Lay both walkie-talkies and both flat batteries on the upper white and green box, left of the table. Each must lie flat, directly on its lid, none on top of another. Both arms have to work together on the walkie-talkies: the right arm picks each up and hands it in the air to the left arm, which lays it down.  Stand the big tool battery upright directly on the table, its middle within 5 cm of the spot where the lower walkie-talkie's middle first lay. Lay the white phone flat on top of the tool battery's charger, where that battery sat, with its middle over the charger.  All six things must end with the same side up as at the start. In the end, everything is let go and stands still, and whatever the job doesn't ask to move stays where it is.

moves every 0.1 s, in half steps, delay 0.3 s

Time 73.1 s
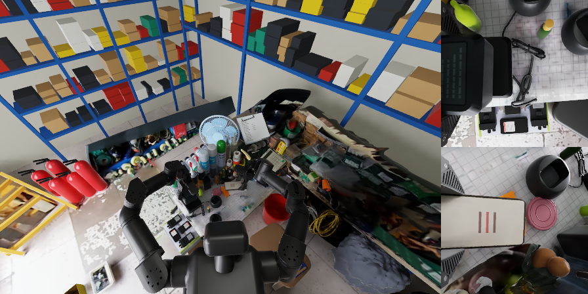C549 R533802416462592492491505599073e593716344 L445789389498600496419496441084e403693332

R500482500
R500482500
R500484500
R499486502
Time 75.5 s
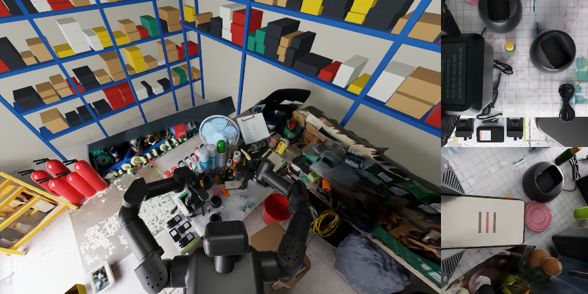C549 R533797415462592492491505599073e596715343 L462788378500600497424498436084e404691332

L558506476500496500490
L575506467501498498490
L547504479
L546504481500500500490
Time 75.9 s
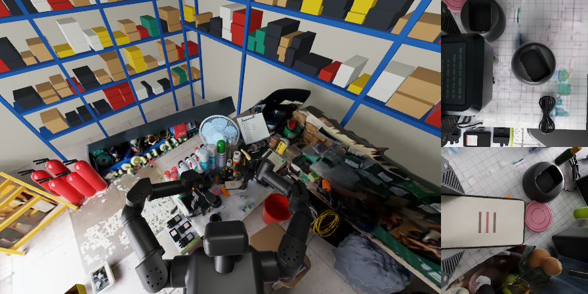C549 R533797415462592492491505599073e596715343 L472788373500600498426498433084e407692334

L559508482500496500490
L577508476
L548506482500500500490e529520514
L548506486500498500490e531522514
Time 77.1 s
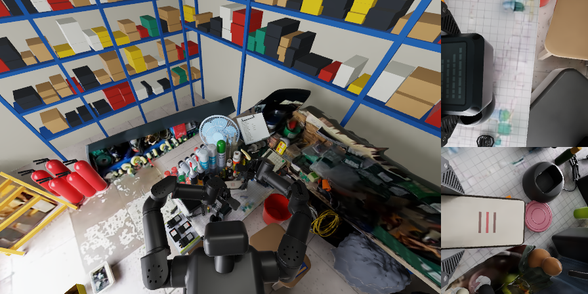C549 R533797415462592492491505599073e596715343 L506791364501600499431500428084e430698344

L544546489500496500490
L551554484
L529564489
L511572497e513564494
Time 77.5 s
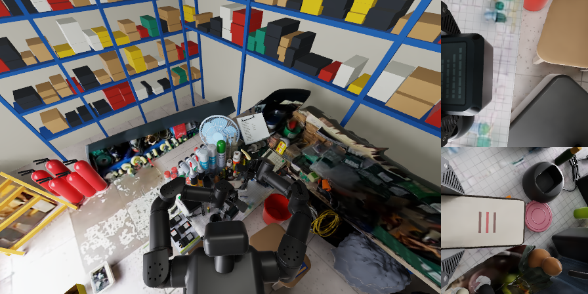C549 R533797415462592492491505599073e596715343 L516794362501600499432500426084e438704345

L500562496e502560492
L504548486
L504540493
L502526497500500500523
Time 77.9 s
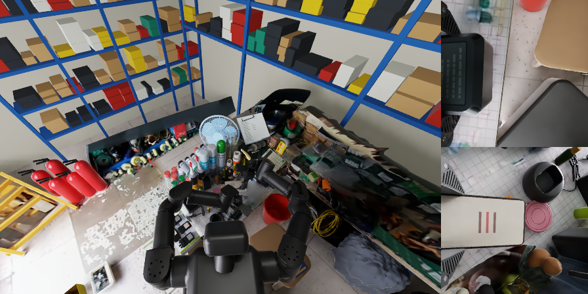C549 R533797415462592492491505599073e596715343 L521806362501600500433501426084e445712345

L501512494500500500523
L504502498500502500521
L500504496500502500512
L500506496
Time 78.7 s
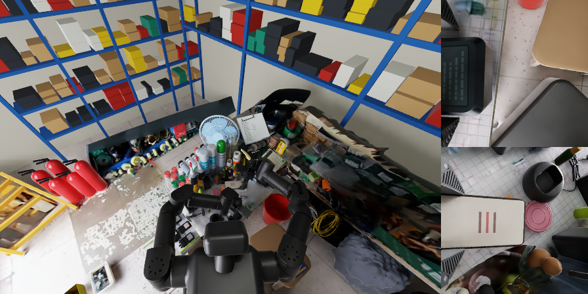C549 R533797415462592492491505599073e596715343 L522812361502600499433501426106e446718344

L500454500
L496416502500498500500e476474505
L490392501499496497500e467466504
L462400494499484490500
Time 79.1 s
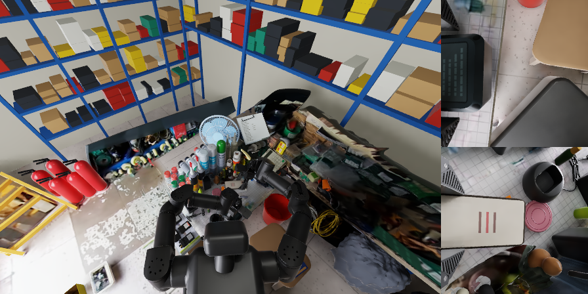C549 R533797415462592492491505599073e596715343 L522810360501600499433500426106e444717344

L427418490500476488500
L420446486497476489500
L435460485497480489500
L438468487498480492500
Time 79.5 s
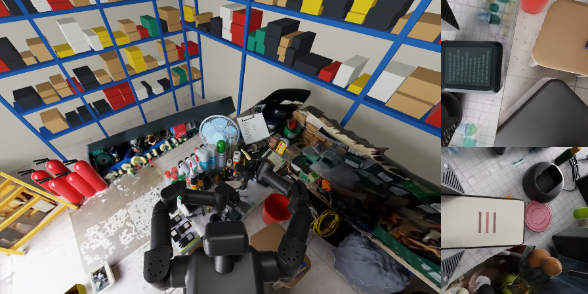C549 R533797415462592492491505599073e596715343 L515792360504600498439501421106e435711344

L459480490499486495500
L459478490500486493500e448512474
L445474486498482492500
L434470487496478491500
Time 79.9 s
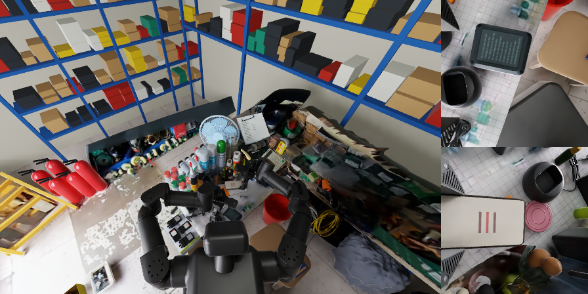C549 R533797415462592492491505599073e596715343 L502784358511599498452503412106e417710339

L458480489497486494500
L458480492500486493500
L446476489498482492500
L433470491498478492500
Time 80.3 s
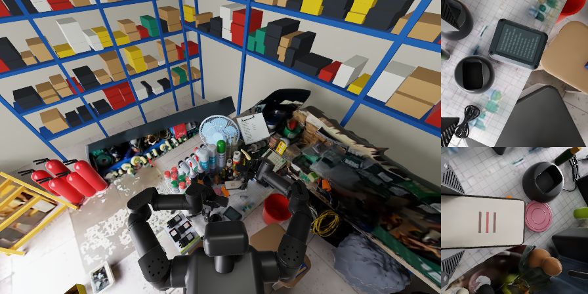C549 R533797415462592492491505599073e596715343 L491779356516599498464504407106e405711332

L456478493499486495500
L457478491500486493500
L444476488498482492500
L433470491498478492500
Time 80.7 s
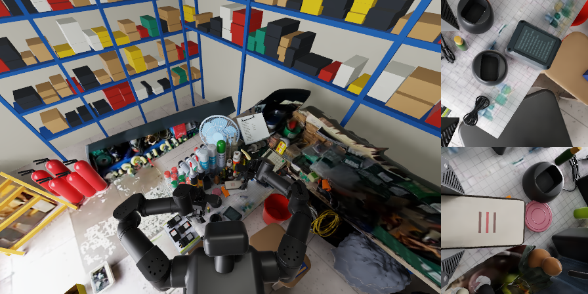C549 R533797415462592492491505599073e596715343 L480775354521598499476504403106e393711323

L457478494499486495500
L457478494501486494500
L446476489498482492500
L432470493498478492500
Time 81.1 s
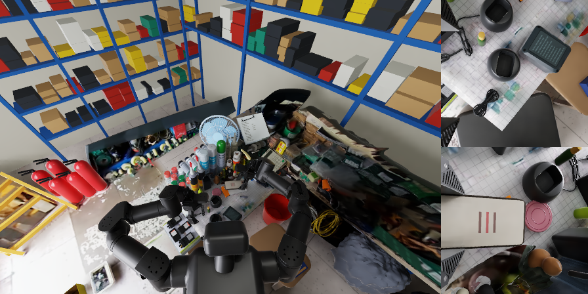C549 R533797415462592492491505599073e596715343 L469770352526597500488503401106e384710312

L456480495501486494500
L456480495501486494500
L453478489497484494500
L449476496499484495500
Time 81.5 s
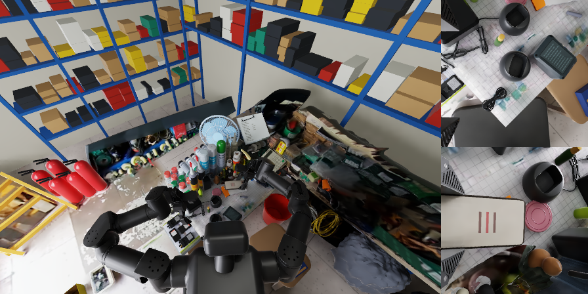C549 R533797415462592492491505599073e596715343 L459765350530595503501503400106e377708299

L462482498500488496500
L469486498500490496500
L476488497499492497500
L478490499499492497500
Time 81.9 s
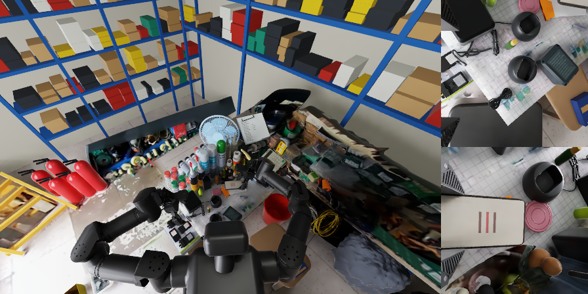C549 R533797415462592492491505599073e596715343 L450761349534594505510501401106e373705288

L483492497499494497500
L486492501
L488494500501496498500
L488494500
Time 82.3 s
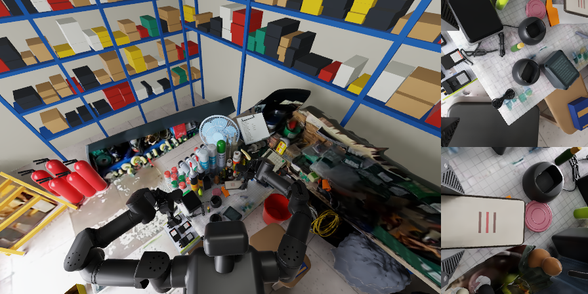C549 R533797415462592492491505599073e596715343 L445759348536593506516500401106e371703282

L488494500501496498500
L488492500499496497500
L492494502
L496496502
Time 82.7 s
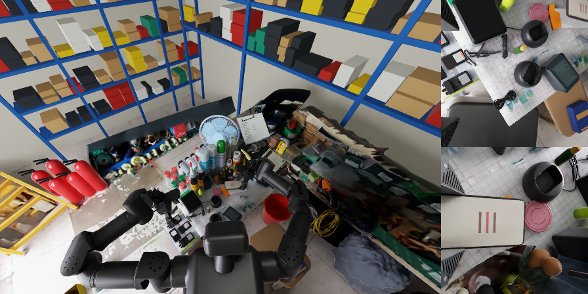C549 R533797415462592492491505599073e596715343 L443758347536593507518500402106e371702279

hold
hold
hold
R483494485500506500490
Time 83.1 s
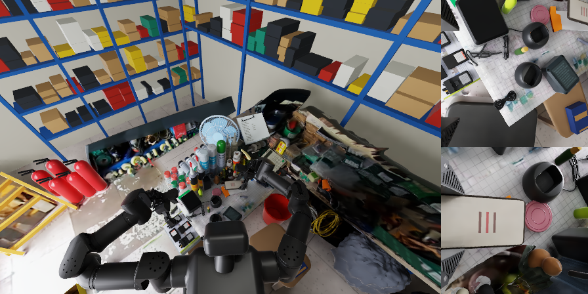C549 R533797415462592492491505599073e596715343 L442758347537593507520500402106e371702278

R464488470500512500490
R446480457500514500490
R443478455500516500490
R442478452499516502490
R464486467499510502490
R464488467500510500490
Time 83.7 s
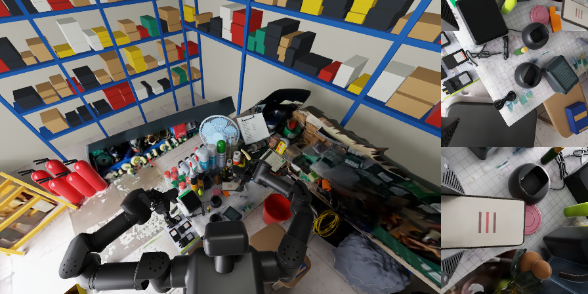C549 R526795409462592496501505600073e598714342 L442758348537593507520500402106e371702277

R455486462500516500490
R437480449499516502490
R454486464499510502490e486528501
R456488465501510503490e479534500
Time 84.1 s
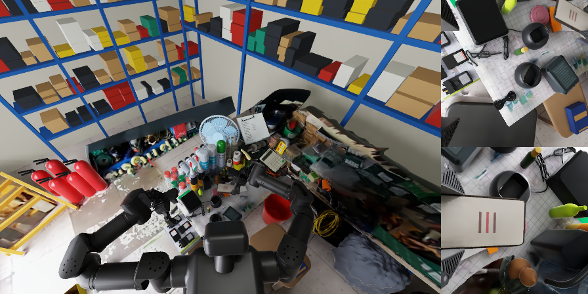C549 R518792402461592500512505599073e599715342 L442758348537593507520500402106e371702277

R449488461499516502490
R433484449498516503490
R448488467500510504490
R448492467498510503490
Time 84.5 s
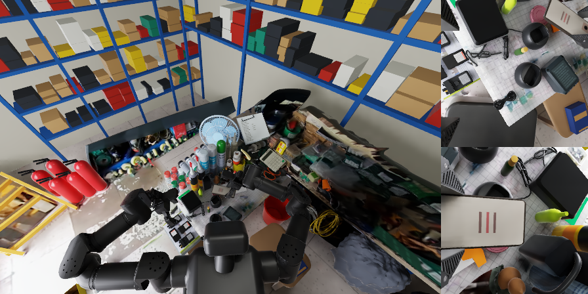C549 R510789395461592505523505597073e595720342 L442758348537593507520500402106e371702277

R444492469500516500490e443532506
R423490457497516505490e442514512
R452494474496512502490
R450496482497512501490
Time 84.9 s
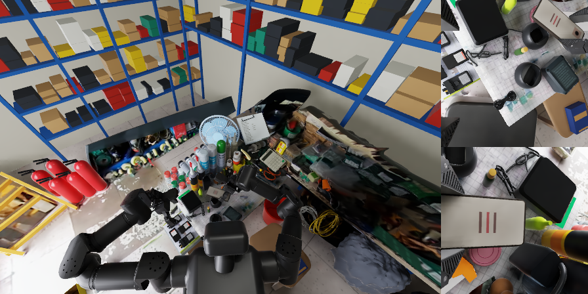C549 R499787388462592509533504594073e586728343 L442758348537593507520500402106e371702277

R435500480499514502490e444516504
R422504471496514502490
R449508480497510501490
R447514487497508501490
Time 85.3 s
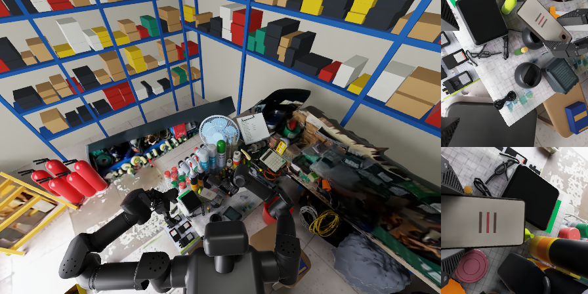C549 R488785384462591513542505591073e576731344 L442758348537593507520500402106e371702277

R439518497500512500490e465480512
R423518489498512499490e457474514
R454514499502506497490
R452518499500506500490
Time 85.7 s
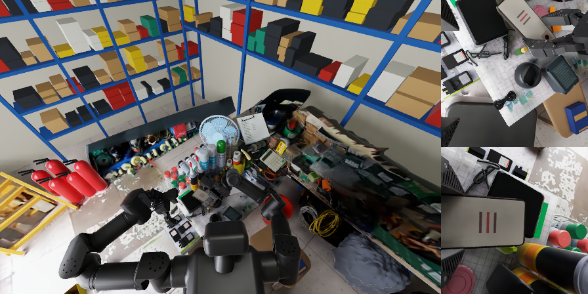C549 R476786381461591515550507586073e567732345 L442758348537593507520500402106e371702277

R442524503500510500490
R430528496498510499490e445486503
R445540498e459484504
R466550510
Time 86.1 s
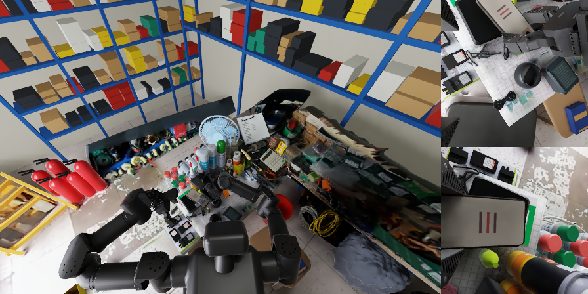C549 R465789382463591519556506583073e560730346 L442758348537593507520500402106e371702277

R482552510
R485546505
R493528500500500500525
R498512496500500500525
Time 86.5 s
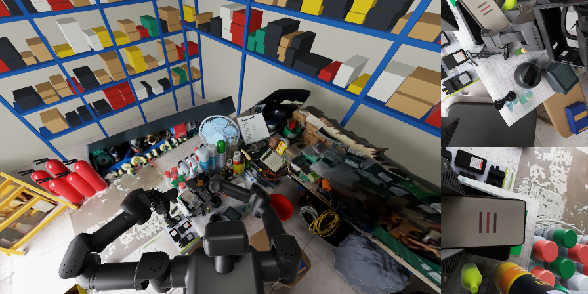C549 R455797383463591519559506581073e551728346 L442758348537593507520500402106e371702277

R498502496500500500522
R501504498498500499511
R502504497
R500504496
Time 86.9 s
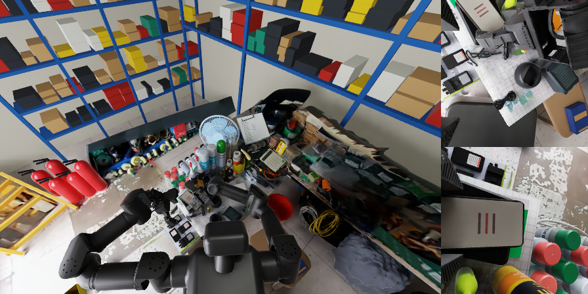C549 R453801384463591520559506581090e549729345 L442758348537593507520500402106e371702277

hold
hold
R505484496
R509468496
R515438495
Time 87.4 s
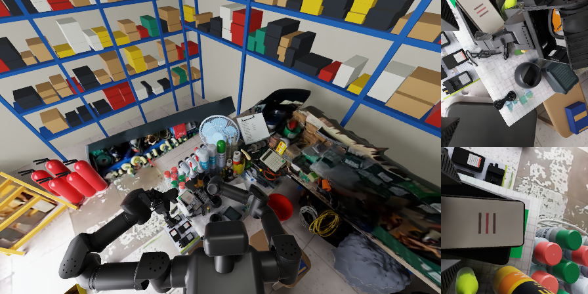C549 R453801383463591519559507580097e550729345 L442758348537593507520500402106e371702277

R522416494e530466520
R522406494e532456521
R525408501
R519430499
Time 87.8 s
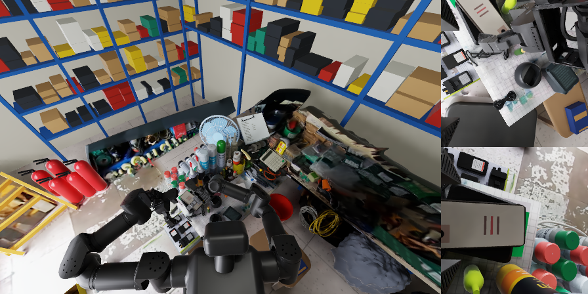C549 R456793381464592518559507581097e552727346 L442758348537593507520500402106e371702277

R512446500
R509472501
R502490504
R502498504
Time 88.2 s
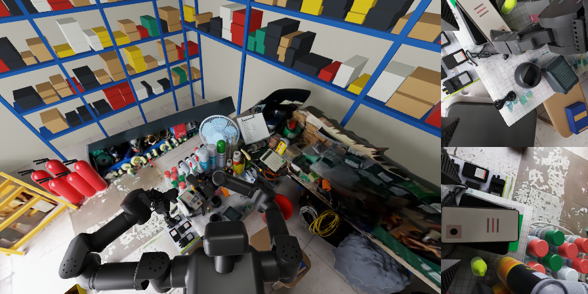C549 R459777379464591518559507581097e556720349 L442758348537593507520500402106e371702277

hold
hold
hold
hold
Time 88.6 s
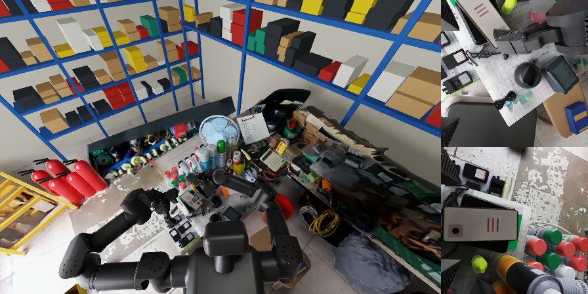C549 R460775379464591519559507581097e557719350 L442758348537593507520500402106e371702277

hold
hold
hold
hold
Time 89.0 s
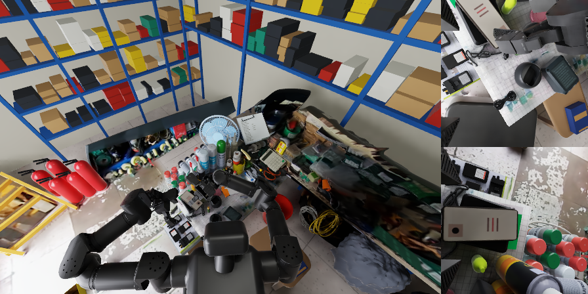C549 R460775379464591519559507581097e557719350 L442758348537593507520500402106e371702277

hold
hold
hold
hold
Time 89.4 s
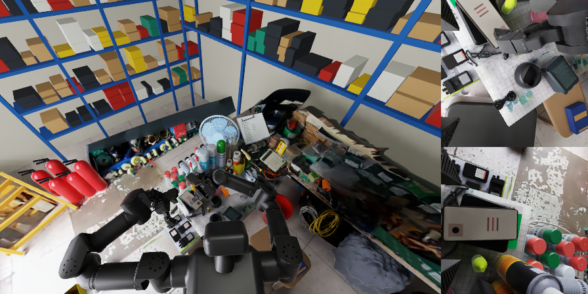C549 R460775380464591519559507581097e557719350 L442758348537593507520500402106e371702277

done
